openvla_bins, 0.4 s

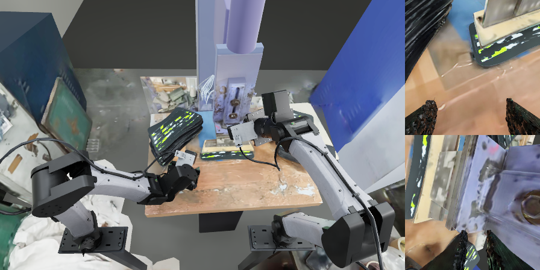R 146 -28 803, -32 -6 94, -29 -94 -16, 20. L -46 120 892, 31 -28 91, 93 30 -23, 62. Camera 853, 0 -57 -82

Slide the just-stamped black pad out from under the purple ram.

140 157 125 112 118 170 109 152 121 158 134 140 130 166
